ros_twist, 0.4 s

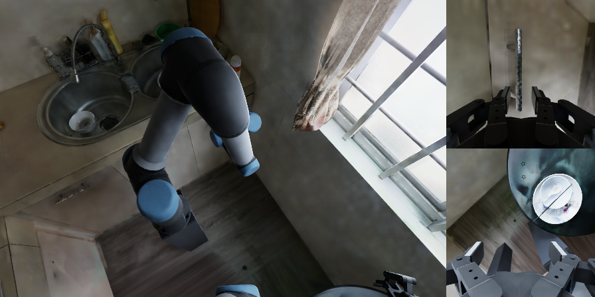R 326 -249 1078, 1 1 -100, -66 -75 -1, 85. L 419 538 718, 0 64 -77, 0 -77 -64, 30. Camera 80 -2 1678, 23 38 -89, 86 -51 0

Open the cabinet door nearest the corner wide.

right_twist: {linear: {x: 0.000, y: 0.000, z: 0.000}, angular: {x: 0.00, y: 0.00, z: 0.00}}
right_gripper: {position: 0.085}
left_twist: {linear: {x: -0.002, y: 0.065, z: -0.076}, angular: {x: 0.00, y: 0.00, z: 0.00}}
left_gripper: {position: 0.030}
